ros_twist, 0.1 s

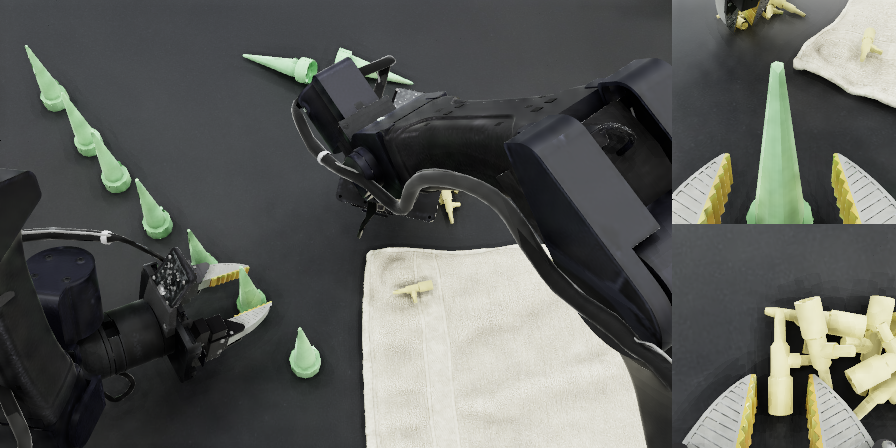R 417 -72 14, 45 -15 -88, -31 -95 1, 19. L 280 90 44, 45 -83 -32, -88 -48 1, 42. Camera -15 1 716, 48 0 -88, -4 -100 -2

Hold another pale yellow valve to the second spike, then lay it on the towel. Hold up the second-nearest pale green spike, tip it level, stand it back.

right_twist: {linear: {x: -0.002, y: 0.004, z: 0.000}, angular: {x: 0.02, y: -0.01, z: 0.02}}
right_gripper: {position: 0.000}
left_twist: {linear: {x: -0.001, y: -0.007, z: -0.002}, angular: {x: 0.00, y: 0.00, z: 0.00}}
left_gripper: {position: 0.000}
